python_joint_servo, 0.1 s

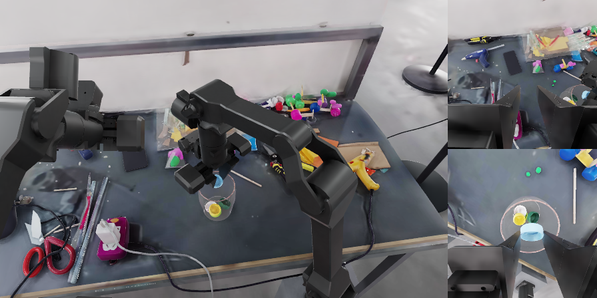R joints 35 107 96 -81 0 0, 277 -32 130, -3 -2 -100, 58 -81 0, 26. L joints -10 68 85 -65 -1 -1, 294 181 295, 65 -11 -76, -16 -99 1, 22. Camera -132 3 699, 66 -9 -74, -13 -99 0
right.servo_j([0.616, 1.875, 1.681, -1.416, -0.005, -0.005])
right.gripper.move(0.026)
left.servo_j([-0.175, 1.191, 1.475, -1.138, -0.012, -0.016])
left.gripper.move(0.022)

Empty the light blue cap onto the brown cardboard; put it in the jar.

right.servo_j([0.618, 1.873, 1.624, -1.360, -0.002, -0.007])
right.gripper.move(0.020)
